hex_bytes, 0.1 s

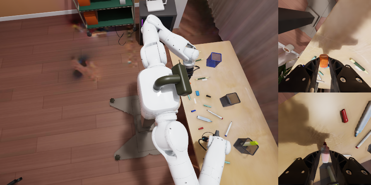R 529 1001 -4, 41 91 8, 26 -20 94, 24. L 392 1001 445, 19 88 -43, 66 20 72, 24. Camera 1060, 0 94 33, 100 0 0

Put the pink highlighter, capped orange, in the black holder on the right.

87F8EC7AD7AA8E1938FFF77D7B47B586F7826B5FFF
